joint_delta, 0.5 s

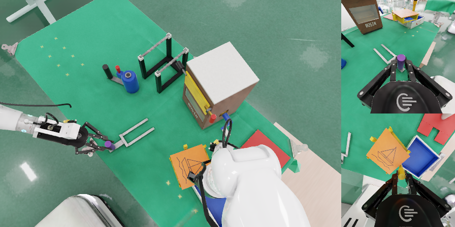R joints 115 -72 -99 73 -89 -82 121, 402 -152 162, 0 0 -100, 39 -92 0, 22. L joints -20 34 60 -56 -8 54 69, 267 180 66, 52 -69 -50, -81 -59 -1, 24. Camera 307 -105 895, 24 25 -94, 72 -69 0

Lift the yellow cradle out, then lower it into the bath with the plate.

R508593499452511496303478 L491515507533510521498536
